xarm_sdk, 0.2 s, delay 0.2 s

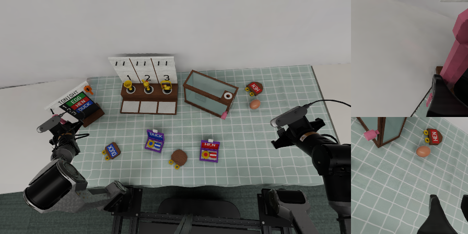R 221 -298 249, 61 -1 -79, 40 -86 32, 34. L 283 559 129, 65 54 -53, 64 -77 0, 16. Camera 0 0 850, 39 10 -91, 2 -100 -9
right.set_servo_cartesian([220.9, -298.4, 248.6, 158.0, -31.7, 36.7])
right.set_gripper_position(287)
left.set_servo_cartesian([283.4, 559.1, 129.1, -179.8, -57.7, 39.6])
left.set_gripper_position(139)

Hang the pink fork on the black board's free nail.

right.set_servo_cartesian([220.9, -298.4, 248.6, 158.1, -31.7, 36.7])
right.set_gripper_position(293)
left.set_servo_cartesian([288.5, 561.6, 136.7, -179.6, -59.3, 39.0])
left.set_gripper_position(0)
